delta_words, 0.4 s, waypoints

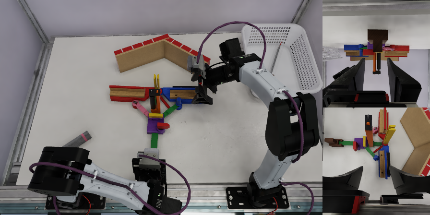R 89 794 525, -83 56 8, 4 -7 100, 88. L -58 856 281, 6 35 94, -100 1 5, 48. Camera 929, -3 87 50, 100 3 0

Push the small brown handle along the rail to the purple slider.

R right 0 close 1 L right 5 down 23 away 8 tipnear 1 open 1
